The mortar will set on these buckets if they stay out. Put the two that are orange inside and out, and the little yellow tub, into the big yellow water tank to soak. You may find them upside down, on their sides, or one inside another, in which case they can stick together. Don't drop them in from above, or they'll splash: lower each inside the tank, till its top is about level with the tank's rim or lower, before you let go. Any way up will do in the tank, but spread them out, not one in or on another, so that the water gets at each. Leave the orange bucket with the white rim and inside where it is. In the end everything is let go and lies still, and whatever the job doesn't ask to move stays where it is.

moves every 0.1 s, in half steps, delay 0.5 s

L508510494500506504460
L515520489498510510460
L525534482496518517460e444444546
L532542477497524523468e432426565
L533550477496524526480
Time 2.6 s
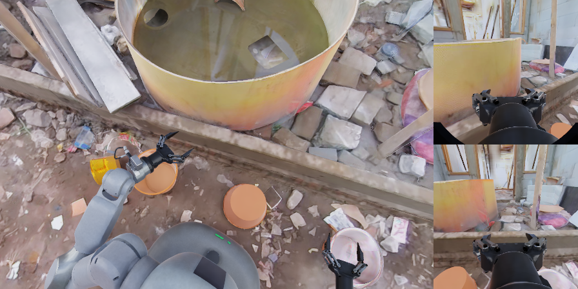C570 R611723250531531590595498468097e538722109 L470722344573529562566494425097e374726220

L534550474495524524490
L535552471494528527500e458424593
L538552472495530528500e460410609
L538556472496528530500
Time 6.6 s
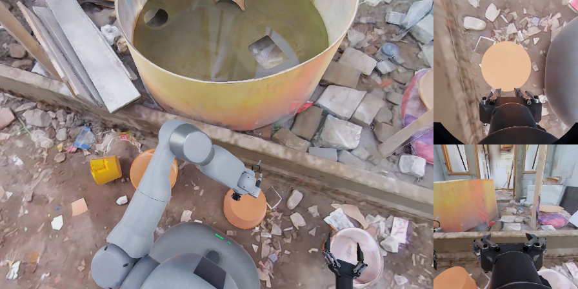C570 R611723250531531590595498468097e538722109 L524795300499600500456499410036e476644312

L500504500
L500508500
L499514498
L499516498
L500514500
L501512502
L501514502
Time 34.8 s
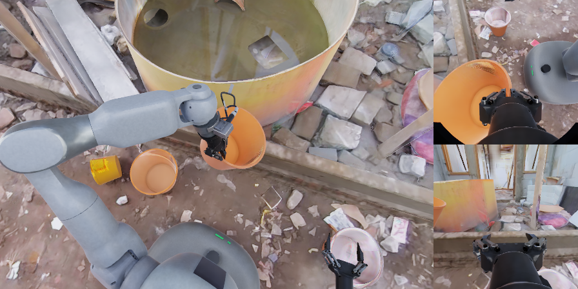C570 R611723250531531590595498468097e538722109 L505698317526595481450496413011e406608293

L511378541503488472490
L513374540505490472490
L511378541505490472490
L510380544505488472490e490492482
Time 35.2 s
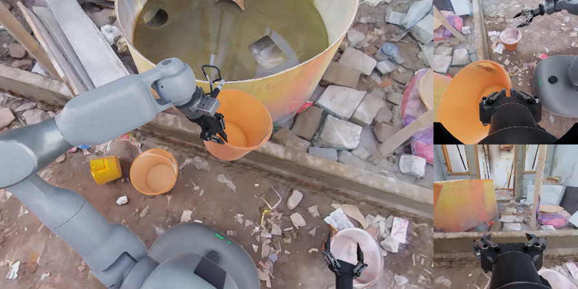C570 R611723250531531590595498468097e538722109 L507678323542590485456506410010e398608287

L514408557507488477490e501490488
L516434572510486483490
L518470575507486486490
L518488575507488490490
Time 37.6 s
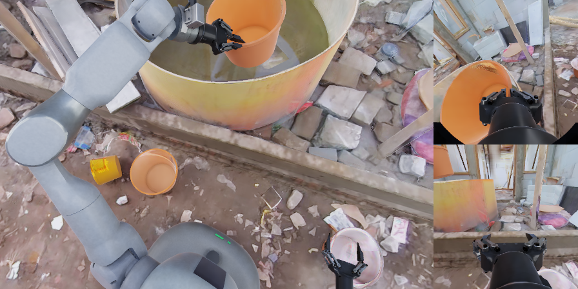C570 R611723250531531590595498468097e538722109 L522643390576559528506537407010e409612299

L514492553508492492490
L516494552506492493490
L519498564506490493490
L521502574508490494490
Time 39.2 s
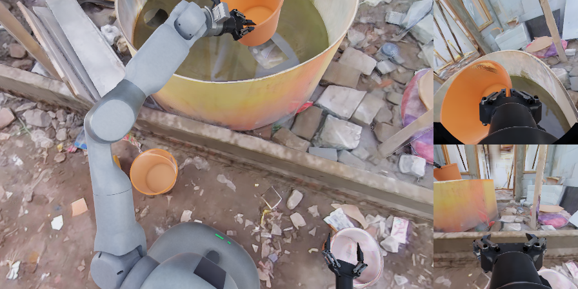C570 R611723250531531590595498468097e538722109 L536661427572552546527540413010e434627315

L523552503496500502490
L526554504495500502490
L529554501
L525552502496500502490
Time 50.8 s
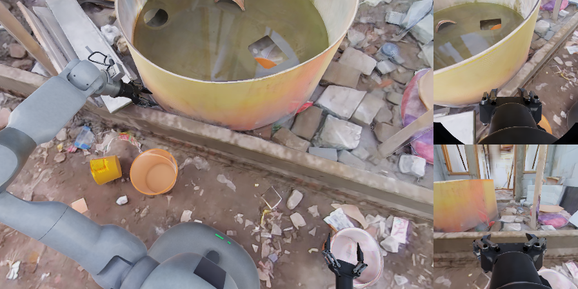C570 R611723250531531590595498468097e538722109 L436710381545586525548500412057e381615279

L478552484501498493500
L473566477499498492500
L479548483
L480542485500498496500
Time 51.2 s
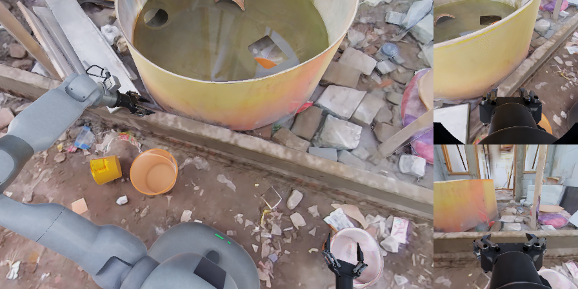C570 R611723250531531590595498468097e538722109 L431720378548584525550498413057e376619278

L478550485501496493500
L473566477499496494500
L482546484
L483542486500498496500
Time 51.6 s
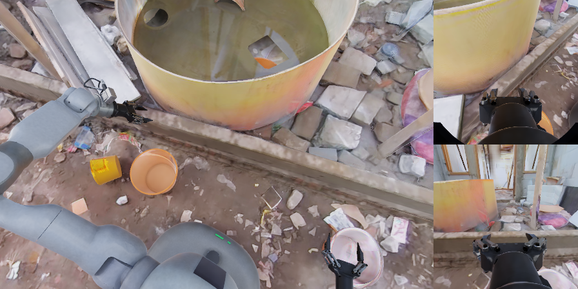C570 R611723250531531590595498468097e538722109 L426731374551582525551495414057e372624277

L481546486499498494500
L472560482497496493500
L473556483499496494500
L472560482499496494500
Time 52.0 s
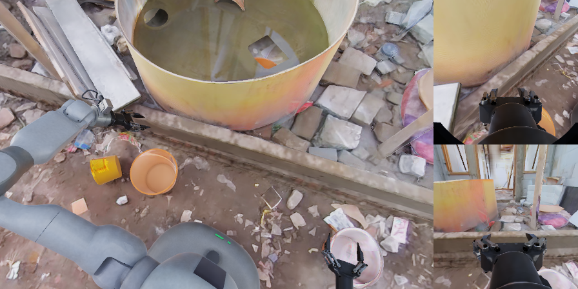C570 R611723250531531590595498468097e538722109 L420741371553581527552494415057e370627277

L470560482501496493500
L469562483501496493500
L477544488
L477546486498496496500
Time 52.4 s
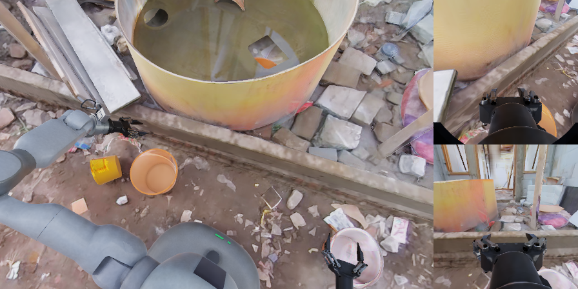C570 R611723250531531590595498468097e538722109 L416751368555579527553491416057e369632279

L472554486499496494500
L468568477499496494500
L477546486
L477546486498498496500
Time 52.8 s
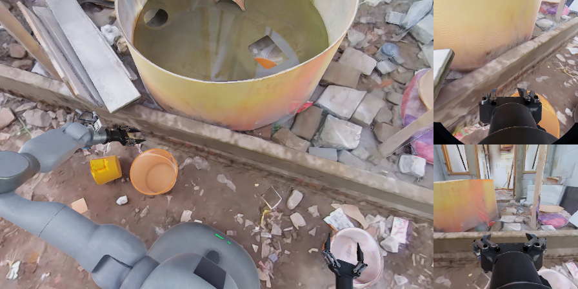C570 R611723250531531590595498468097e538722109 L410763364558576528555489417057e367638281

L475554487499498494500
L468568477499496494500
L475546487
L475544487498498496500
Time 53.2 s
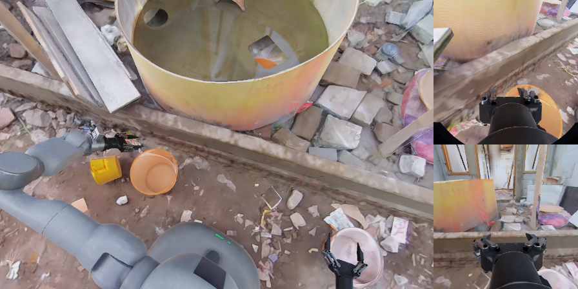C570 R611723250531531590595498468097e538722109 L405774360560574529556486419057e366646284

L478544490500498496500
L478548484498498496500
L482536488
L482528495501498497500
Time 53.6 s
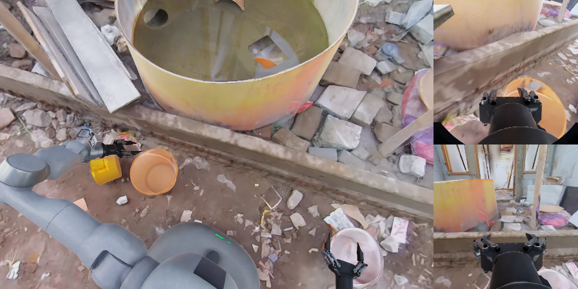C570 R611723250531531590595498468097e538722109 L400784357563572530557484420057e365654286

L492516497
L494516496
L495514498
L495516493501498497500
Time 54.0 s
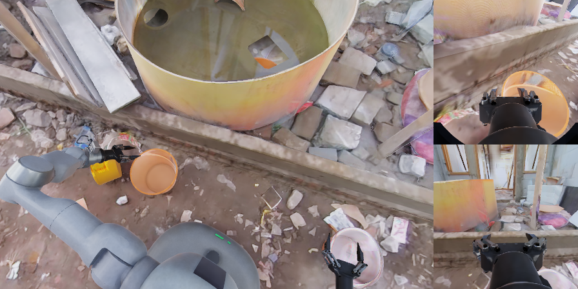C570 R611723250531531590595498468097e538722109 L396793354564570531558481421057e365662287

L496514495
L495516493
L497514497
L497512497
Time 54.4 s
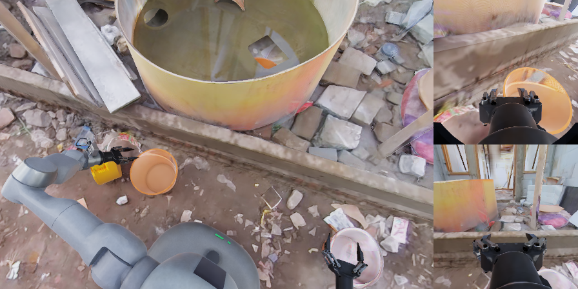C570 R611723250531531590595498468097e538722109 L393796354565569531558481421057e365666288

L499506498
hold
hold
hold
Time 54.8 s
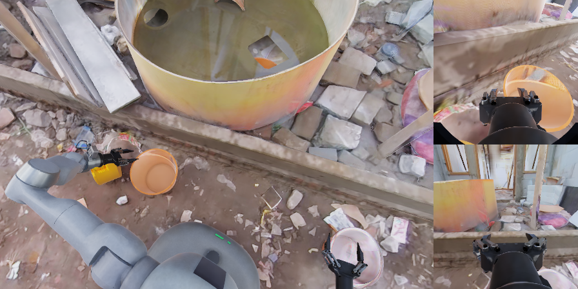C570 R611723250531531590595498468097e538722109 L392799353565569532559481422057e365669288

hold
hold
hold
hold
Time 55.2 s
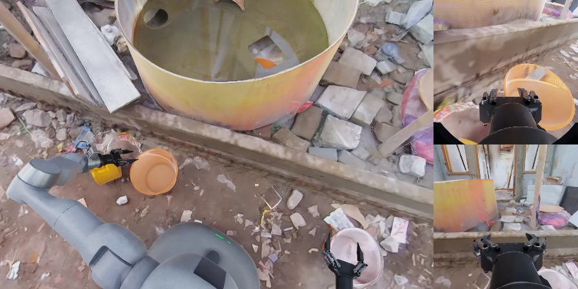C570 R611723250531531590595498468097e538722109 L392800352565569532559481422057e365671288

L511512504
L519522509
L537536519
L542542527
L544544526
L538542527
L531540526
L527538523
L517528519
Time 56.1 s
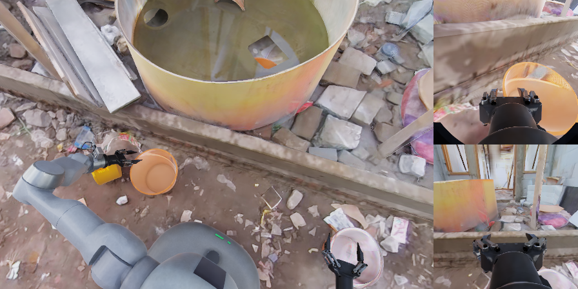C570 R611723250531531590595498468097e538722109 L396806354565569532559481421057e366676288

L512518517
L504506514500498500460
L502500510499498498460
L501498506502500499460
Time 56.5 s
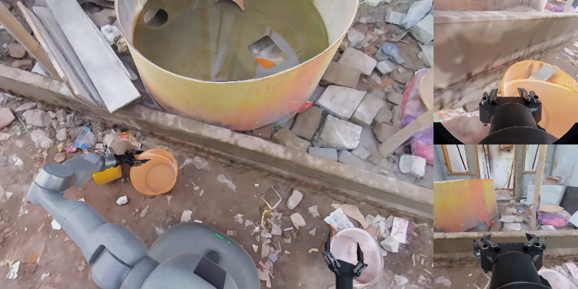C570 R611723250531531590595498468097e538722109 L404816357565569532559480421057e367686288

L502498505502500499472
L502498505500500500485
L501498506500498500488
L501498506502498499488
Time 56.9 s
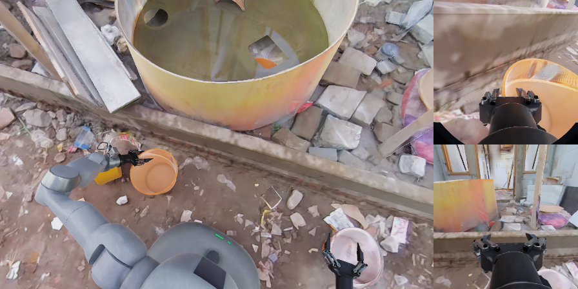C570 R611723250531531590595498468097e538722109 L406819359565569532559480422037e369690288

L501498506502498499488
L503480507
L501462508
L501432508
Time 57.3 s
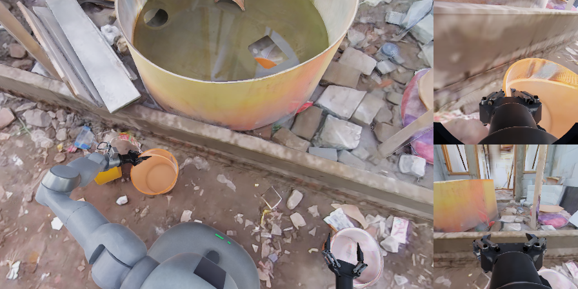C570 R611723250531531590595498468097e538722109 L406819358566568531558480421013e369691288

L500414511
L504424509
L509442505
L511470500
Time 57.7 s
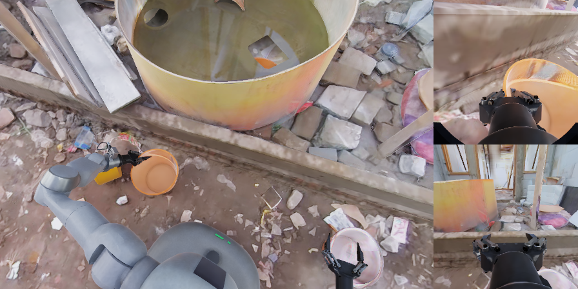C570 R611723250531531590595498468097e538722109 L406818358566568531559480422012e368688288

L506484504
L505492507
L503492507
L502492510
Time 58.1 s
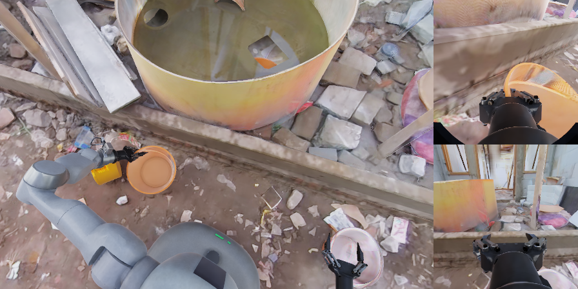C570 R611723250531531590595498468097e538722109 L405804359565569532559481422012e366676288

L502492510
L502490510
L502490510
L504470514
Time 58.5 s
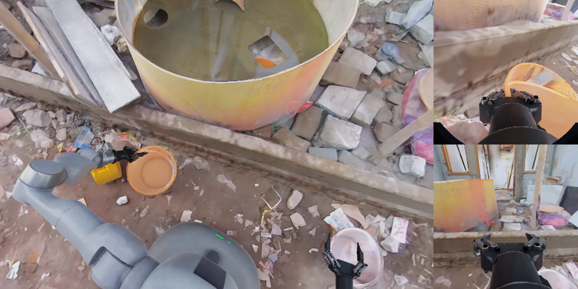C570 R611723250531531590595498468097e538722109 L406803358566569532559480422012e365672288

L505448515504496498490
L506410524505490498490
L512388523505488496490
L516376521505488496490
L518376521505488496490
L520374520505488496490
L519372522505488496490
L518378521505488496490
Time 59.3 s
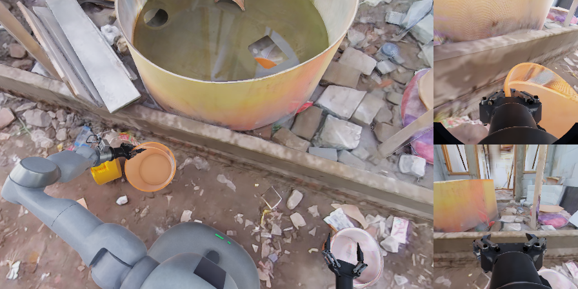C570 R611723250531531590595498468097e538722109 L405788362564568537564481425012e365660286

L518382521507488495490
L518380521507488495490
L516374521505488496490e530416459
L515370524507488495490e532418453
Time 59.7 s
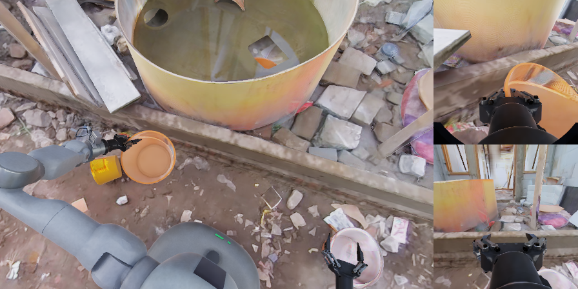C570 R611723250531531590595498468097e538722109 L406767365561566544570481431012e367641283

L517372523507488497490
L517374519505488496490
L517370523507488495490
L515370524507488497490
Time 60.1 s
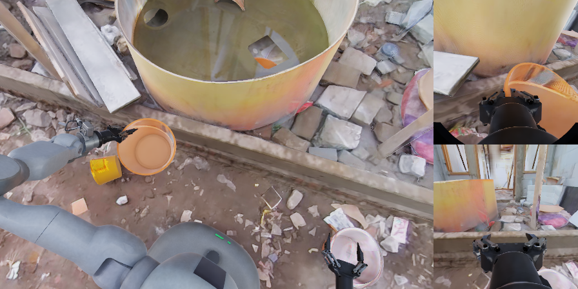C570 R611723250531531590595498468097e538722109 L408744368558563551576481438012e371624275

L514370522507488497490
L512368523507488497490
L512368523507488497490
L512366523507488497490e519474439
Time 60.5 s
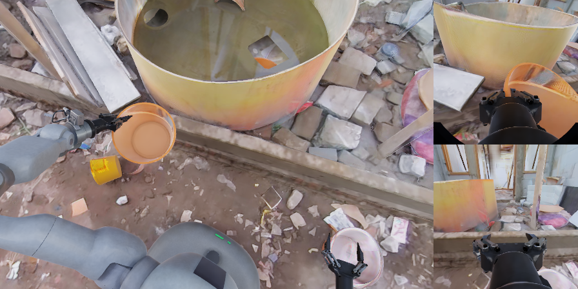C570 R611723250531531590595498468097e538722109 L409720372553561559582481445012e378610265

L512368523507488497490e517478440
L509364526510488498490
L508362527510486498490
L509362525510486498490
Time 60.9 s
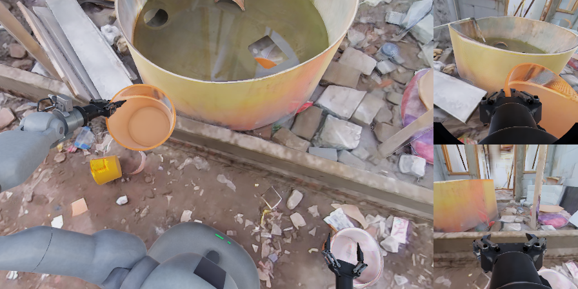C570 R611723250531531590595498468097e538722109 L410696376548559565586481453012e384600253

L508362523508488499490
L506368524508488499490e518488472
L506372524508488499490e516492478
L508378529509488496490
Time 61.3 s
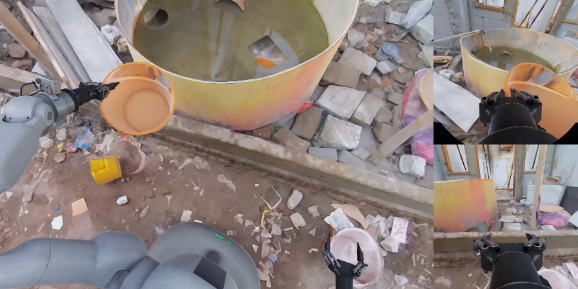C570 R611723250531531590595498468097e538722109 L412673380543556571590480461012e389595243

L508380538509486496490
L506428554507482495490
L508464568506482493490e501502543
L508488562502486495490e482512545
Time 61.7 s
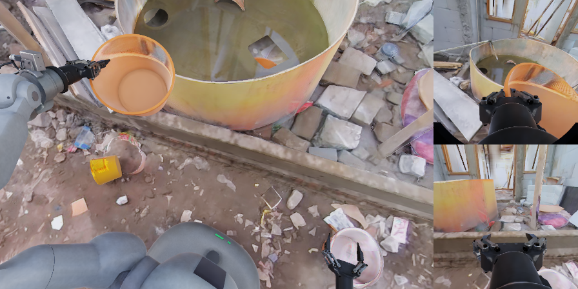C570 R611723250531531590595498468097e538722109 L413650384536554576593480470012e395591238

L512492562504488494490
L513490569506486493490
L512500573503484492490e476524559
L507494551505490496490e455532542
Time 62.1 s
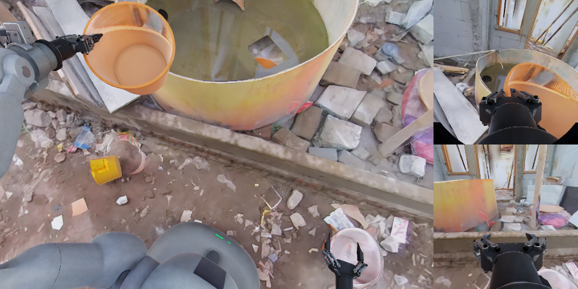C570 R611723250531531590595498468097e538722109 L414634393529550582595477480012e400589241

L513488549506492493490
L512486562505486491490
L511494574505484491490e469542568
L510490552506490493490e463542549
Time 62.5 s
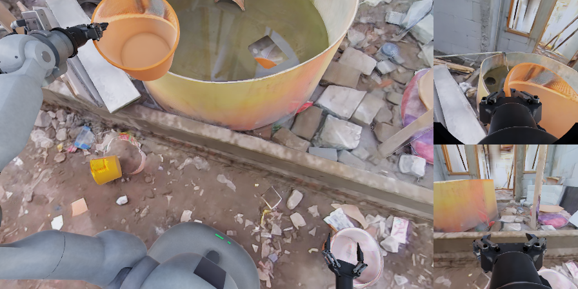C570 R611723250531531590595498468097e538722109 L415637406521550584596473492012e399590252

L512484552506490493490
L511484565506486493490
L511494574505484491490e495546574
L507490551506490493490e486544552
